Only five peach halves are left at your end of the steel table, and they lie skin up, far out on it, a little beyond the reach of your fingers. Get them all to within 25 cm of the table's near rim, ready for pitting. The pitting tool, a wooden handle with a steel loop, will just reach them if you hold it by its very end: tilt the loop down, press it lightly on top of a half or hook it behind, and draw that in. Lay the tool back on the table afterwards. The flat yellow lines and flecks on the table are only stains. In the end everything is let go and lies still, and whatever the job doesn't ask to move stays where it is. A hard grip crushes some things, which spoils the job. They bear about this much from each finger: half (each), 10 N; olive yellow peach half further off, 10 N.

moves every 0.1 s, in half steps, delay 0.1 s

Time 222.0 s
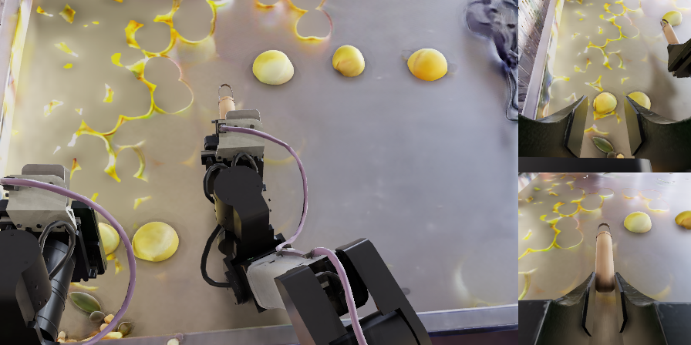C555 R493695404491500600600502509023 L448678358500522598600500500047

R537426556487486494490
R542462559483484494490
R530486549483484494490
R522492548481482494490
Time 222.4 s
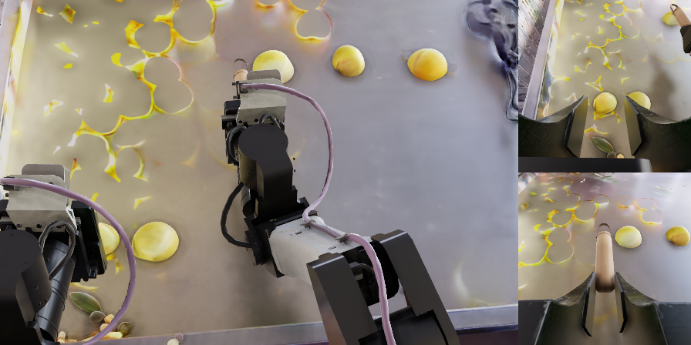C555 R502692413488508599599500512023 L448678358500522598600500500047

R518496548481480496490
R518502548481480496490
R523510541481484494490
R520510530483486496490
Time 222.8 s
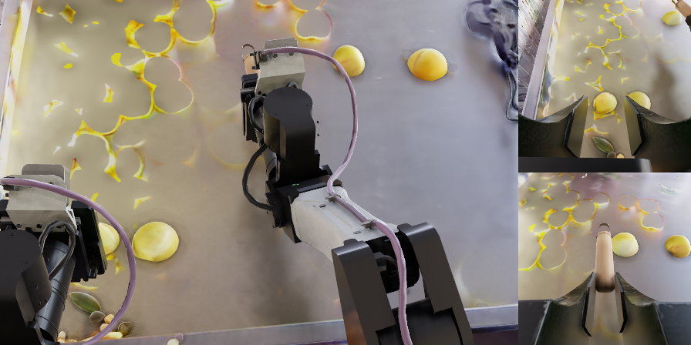C555 R506691421481514597598501519023 L448678358500522598600500500047

R514506518487490496490
R510498513492492497490
R510492513496494497490
R514486514
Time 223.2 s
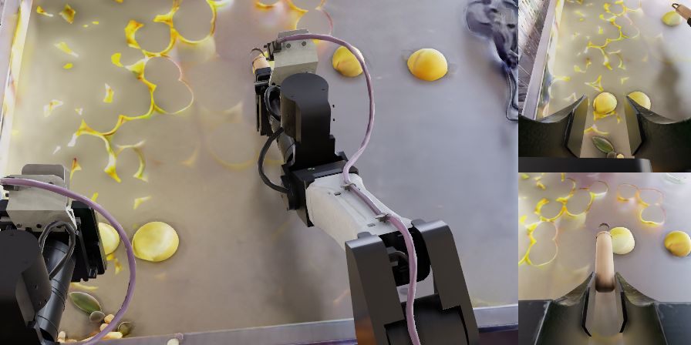C555 R508694422478520596598501522023 L448678358500522598600500500047

R518482516
R520482518
R520480518500500498490
R514480514
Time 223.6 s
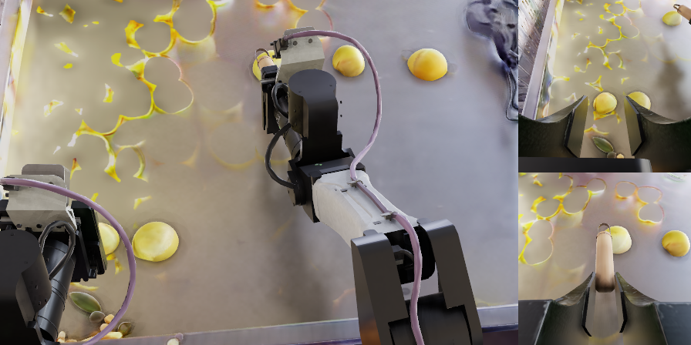C555 R511695424479521595598501522023 L448678358500522598600500500047

R507480511
R503480510
R501480508
R503482508
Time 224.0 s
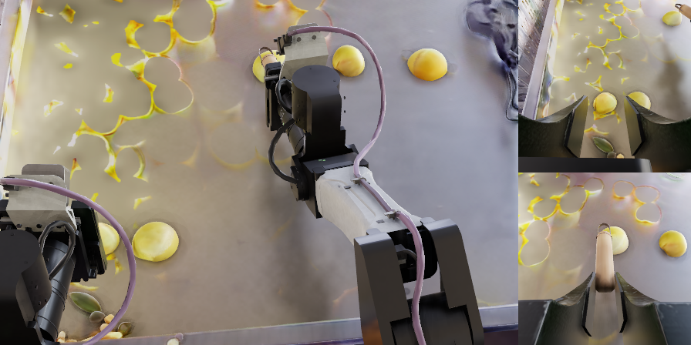C555 R511694425479521595598501522023 L448678358500522598600500500047

R504490503
R504496501
hold
hold
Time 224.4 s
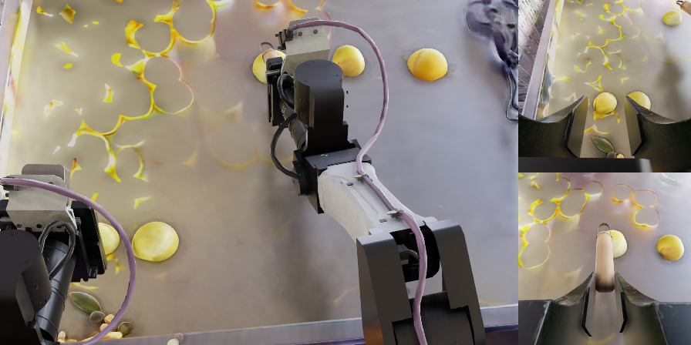C555 R512693425478521595598500522023 L448678358500522598600500500047

R498496500
R498496500
R498496500
R498494500
R498496500
R498496500
R498496500
R498496500
R498496500
R498496500
R498496500
R498496500
R498496500
R500496502
R500496502
R500496500
hold
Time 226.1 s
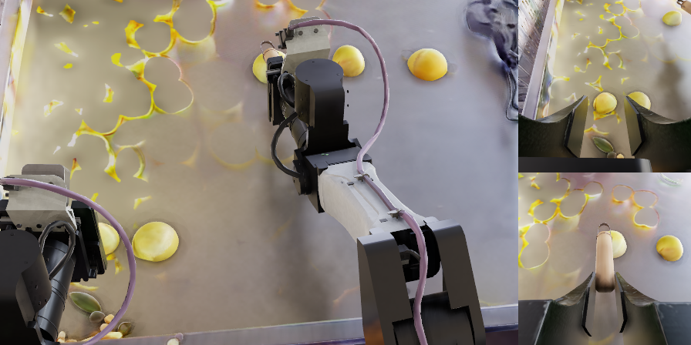C555 R512692425478521595598500522023 L448678358500522598600500500047

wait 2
R502502528
R503502556500502500490
R507510570
R516538561492504499490
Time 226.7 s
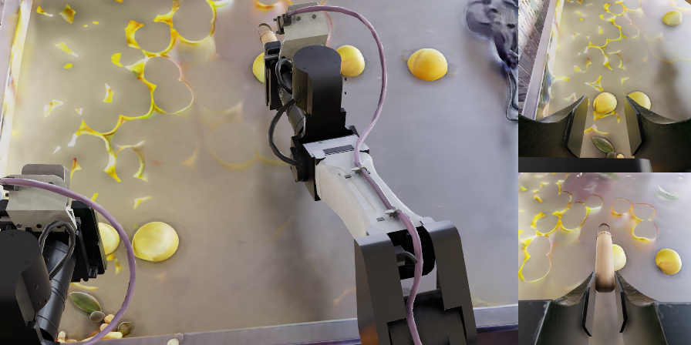C555 R510686434478513597598500522023 L448678358500522598600500500047

R523564535483504496490
R522576517477504495490
R518582496471502494490
R512578486471502494490
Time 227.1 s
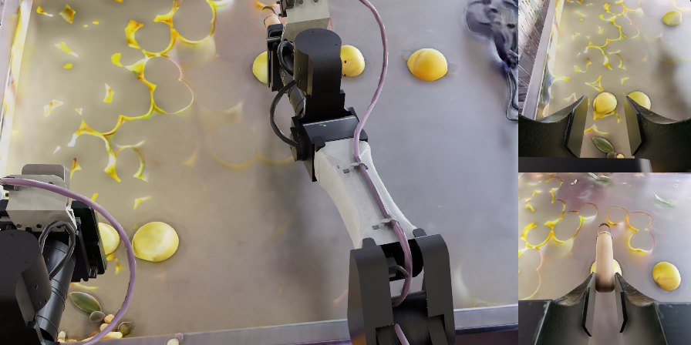C555 R513691439480517596598500520023 L448678358500522598600500500047

R512574480471500494490
R512570480473500493490
R512568480473500495490
R511566478475500495490
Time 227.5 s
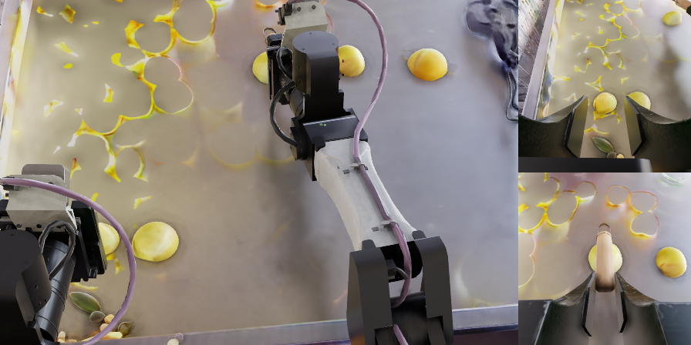C555 R513696437480526594598500520023 L448678358500522598600500500047

R511564478475500495490
R511564478475500495490
R511566474473500493490
R500500500500500500490
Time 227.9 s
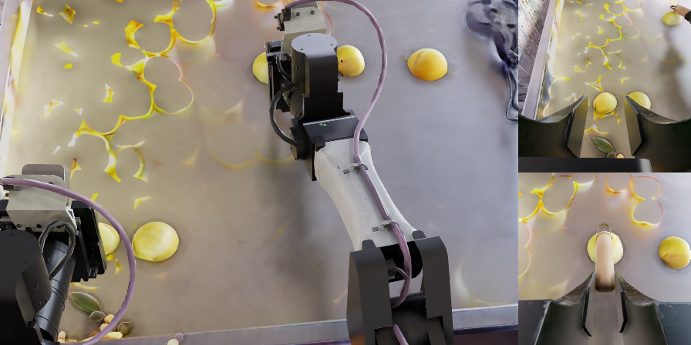C555 R513699435481532593598500520023 L448678358500522598600500500047

R500500500
hold
hold
hold
R500504500
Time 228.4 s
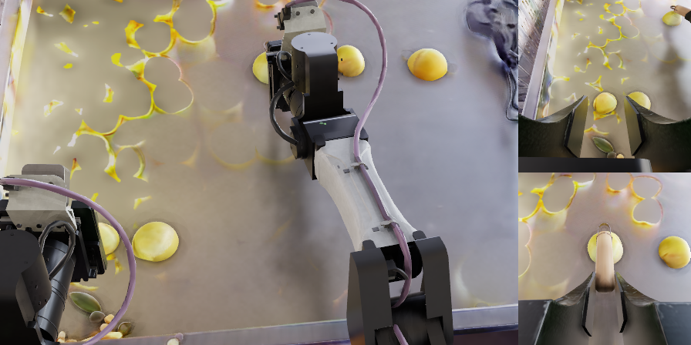C555 R513699435481532593598500520023 L448678358500522598600500500047

R505490495498500498490
R513476492496502499490
R513472488494502499490
R514468484492502499490
R515476478488502498490
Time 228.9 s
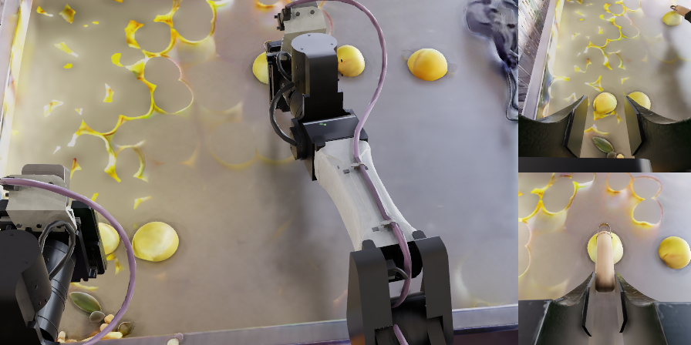C555 R513699435481532593598500520023 L448678358500522598600500500047

R517484474483502496490
R518494465479502495490
R519504459475502495490
R521504455475502495490
